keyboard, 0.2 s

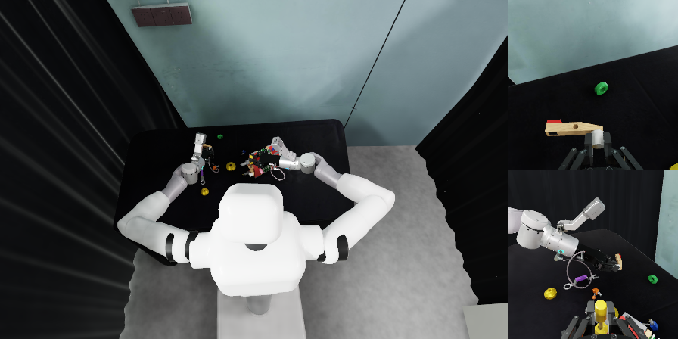R -10 1081 655, -93 26 27, 28 0 96, 14. L -233 1207 780, 20 53 82, 97 0 -23, 15. Camera 1278, 0 88 48, 100 0 0

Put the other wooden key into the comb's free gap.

R> x14 L> d14 r6 s22 e5 x15
